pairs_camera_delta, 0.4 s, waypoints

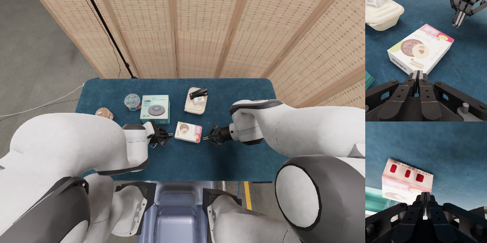R 137 95 773, -74 27 62, 18 96 -20, 2. L -73 79 777, 70 2 71, 41 81 -42, 1. Camera 833, 0 -37 -93

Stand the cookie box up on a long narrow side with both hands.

R: position x=+4 y=-18 z=+3 rotation rx=-20.4 ry=+5.7 rz=+8.0 grip=-1 | L: position x=-4 y=-23 z=+8 rotation rx=-20.0 ry=-4.4 rz=-14.4 grip=-1
